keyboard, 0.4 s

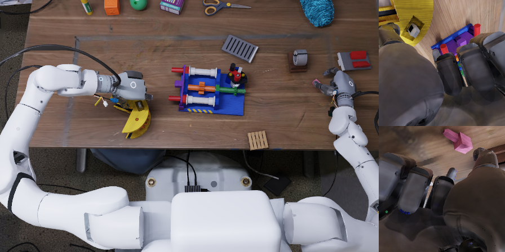R 505 1237 566, -31 87 39, -77 1 -63, 39, tips -59 -144 231, -58 -193 231, -25 -142 130, -7 -151 124, 12 -154 121. L -182 1138 442, -9 97 23, 93 -1 37, 65, tips -61 128 229, -62 206 228, -20 146 129, -1 148 123, 18 153 118. Camera 1279, 0 96 29, 100 0 0

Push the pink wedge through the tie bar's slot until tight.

R> a3 f21 w4 x2 L> z3
